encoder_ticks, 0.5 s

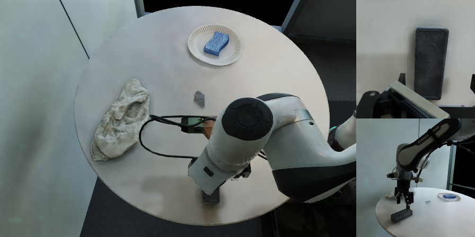R joints 2 -6 20 -131 2 127 -73, 466 192 73, 0 1 -100, -100 -6 0, 88. Camera 551 349 717, 4 -45 -89, -100 -9 0
2070,1985,2276,557,2070,3490,1217,88

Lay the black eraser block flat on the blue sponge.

2071,2001,2277,576,2052,3480,1243,88
